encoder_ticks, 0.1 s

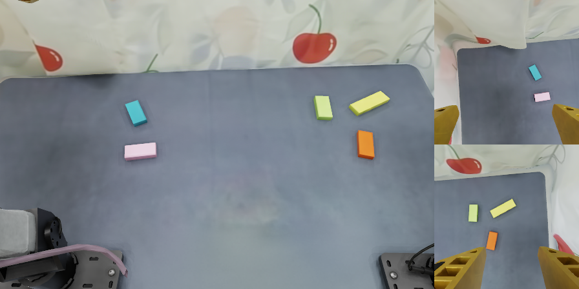R joints -3 70 78 -67 -2 -2, 287 -318 261, 51 2 -86, 1 -100 -2, 52. L joints 12 76 99 -84 6 10, 273 353 322, 49 1 -87, 1 -100 -1, 94. Camera -101 58 537, 56 0 -83, 1 -100 1
2016,2842,2932,1284,2026,2023,52,2190,2915,3169,1097,2113,2166,94

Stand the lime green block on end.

2103,2811,2822,1389,2087,2112,52,2190,2915,3169,1097,2113,2166,94
